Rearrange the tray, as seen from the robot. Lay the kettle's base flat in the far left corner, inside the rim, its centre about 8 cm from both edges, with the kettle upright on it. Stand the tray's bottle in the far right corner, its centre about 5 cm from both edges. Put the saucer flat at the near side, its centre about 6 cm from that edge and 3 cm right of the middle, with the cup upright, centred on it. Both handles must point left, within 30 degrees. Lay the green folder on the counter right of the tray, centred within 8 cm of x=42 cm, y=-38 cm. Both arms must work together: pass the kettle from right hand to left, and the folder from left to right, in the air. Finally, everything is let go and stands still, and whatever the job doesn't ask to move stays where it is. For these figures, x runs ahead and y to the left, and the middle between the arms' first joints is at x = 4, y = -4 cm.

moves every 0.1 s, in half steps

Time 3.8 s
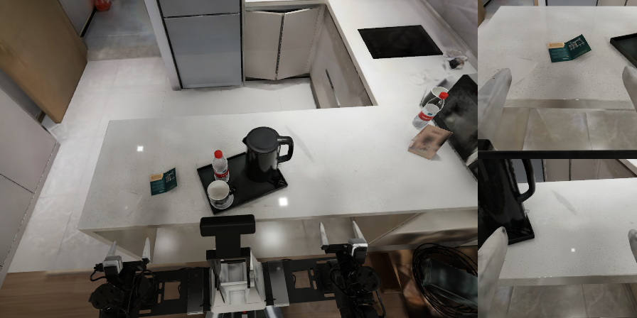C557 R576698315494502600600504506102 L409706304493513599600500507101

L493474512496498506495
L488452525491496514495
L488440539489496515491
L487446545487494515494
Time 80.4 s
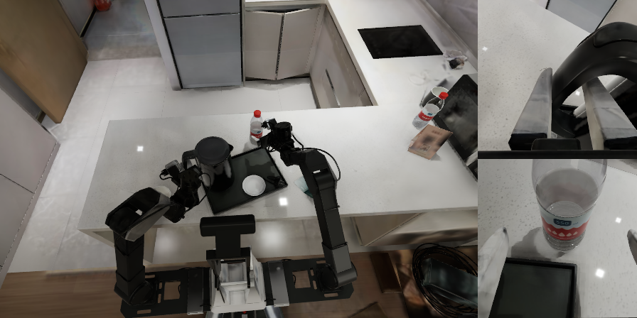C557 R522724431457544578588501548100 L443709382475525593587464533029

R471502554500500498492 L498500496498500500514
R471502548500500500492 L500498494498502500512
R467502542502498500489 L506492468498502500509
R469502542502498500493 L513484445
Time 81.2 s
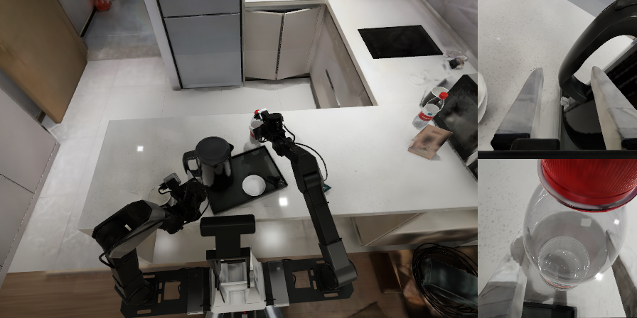C557 R516726443458545579588500547062 L442709366467534588584467543048

R496496500502498502460 L459518478476476501517
R494496500500498502460 L457518483476474501511
R494496500 L457518487476472501515
R496498500 L455522487474472500511
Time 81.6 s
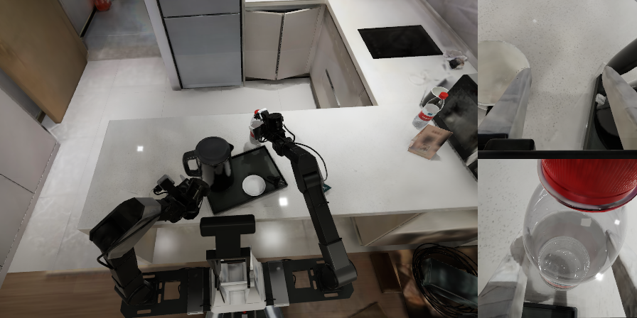C557 R516725443457545579588500548062 L433714361452548573573475564068

L455526487474474500516
L457526485474474500511
L461524488476474501515
L467522490478478499511
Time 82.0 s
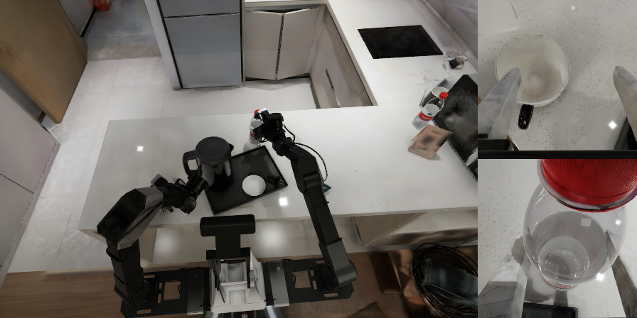C557 R516725443457545578588501548062 L424719358440559554559487580087

L472518492482484499506
L484508497490492499500
L488508497492492498511
L488508497492490498511
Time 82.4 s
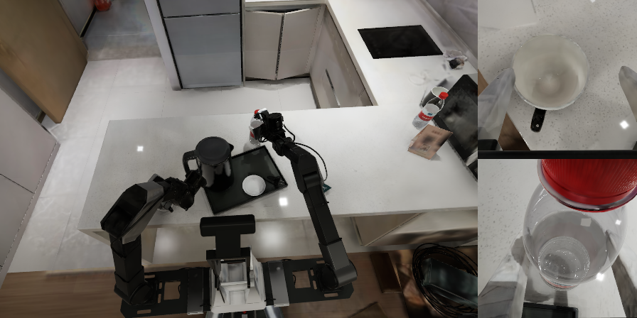C557 R516725443457545578588501548062 L420722356436563544553494585098

L486508497492492500506
L488508497494492500500
L488508497494492498500
L490508497492494498500
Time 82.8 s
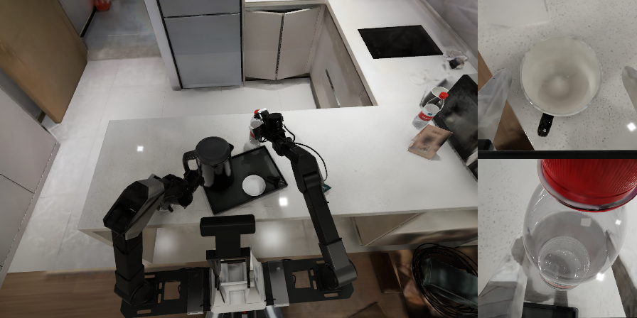C557 R516725443457545578588501548062 L418724355434565538548498588101

L488506497492492498500
L494504500496494498500
hold
hold
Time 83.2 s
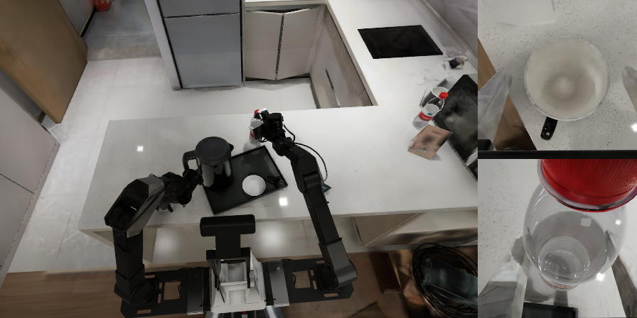C557 R516725443457545578588501548062 L416724355433566534546500589101

hold
hold
hold
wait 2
R500472500 L494522502498500496500
